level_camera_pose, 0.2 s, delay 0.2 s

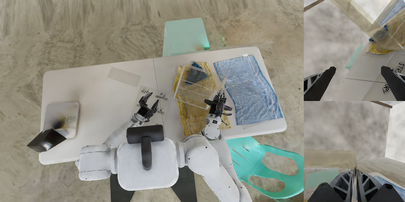R 384 984 401, 35 -3 94, 94 -2 -35, 3. L 9 1176 427, 53 8 84, 51 76 -40, 82. Camera 1291, -1 95 32, 100 1 0
R596746350535497594594498465003 L502794357553508584551576460082

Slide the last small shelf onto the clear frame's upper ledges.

R596746350534496594594498466000 L492797367539520590568560457082
